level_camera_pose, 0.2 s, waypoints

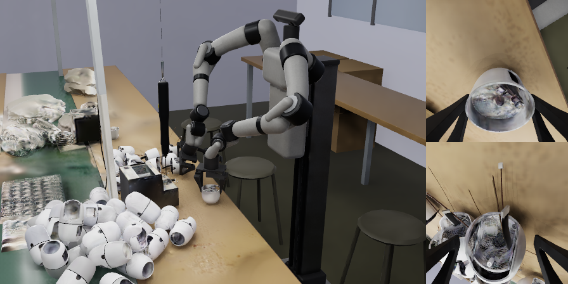R -134 816 1958, -39 84 36, 14 45 -88, 89. L -7 807 1697, -1 100 -2, 98 0 -22, 69. Camera 857, 0 34 94, 100 0 0
R467704739461584536514545412089 L498702674499600498598500478069

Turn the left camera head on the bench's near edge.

R467704739461584536514545412090 L498701675500600499598500520058
